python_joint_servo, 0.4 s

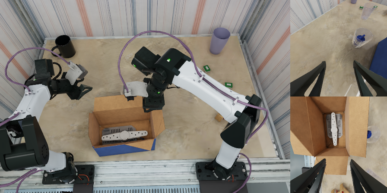R joints 51 100 106 -84 -12 -40, 197 -10 237, -3 28 -96, 100 4 -2, 52. L joints 9 81 53 -31 42 47, 342 245 155, 49 -59 -65, -77 -64 1, 60. Camera -169 -2 936, 50 0 -87, -2 -100 -1
right.servo_j([0.899, 1.750, 1.847, -1.464, -0.206, -0.701])
right.gripper.move(0.052)
left.servo_j([0.151, 1.421, 0.928, -0.533, 0.734, 0.814])
left.gripper.move(0.060)

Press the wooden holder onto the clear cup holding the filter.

right.servo_j([0.717, 1.606, 1.727, -1.450, -0.285, -0.865])
